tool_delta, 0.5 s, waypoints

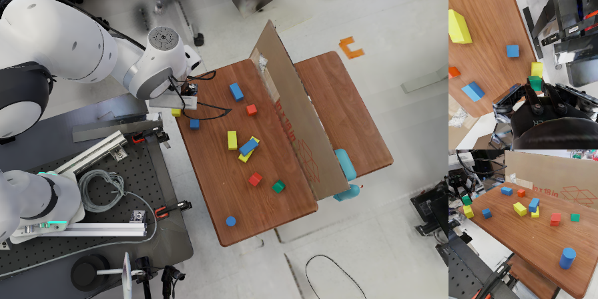R -149 967 434, -3 100 1, -100 -3 4, 29. Camera 1029, 0 97 25, 100 0 0

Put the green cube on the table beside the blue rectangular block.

R419401508504500570472
